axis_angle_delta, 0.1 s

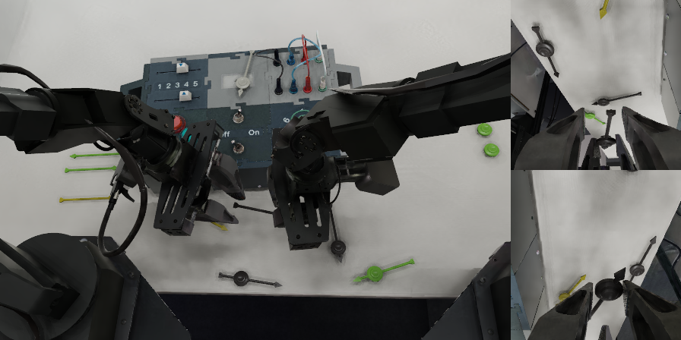R 118 28 113, -4 22 -97, -99 -15 1, 23. L 127 92 110, -12 -47 -87, 98 -22 -2, 31. Camera -105 6 706, 44 9 -90, 3 -100 -8

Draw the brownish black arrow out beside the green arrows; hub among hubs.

right position: 0.0 0.0 0.0; gripper: 1.9
left position: 0.1 -1.8 -0.1; rotation: -0.35 -0.65 -0.68 1.6; gripper: 2.5
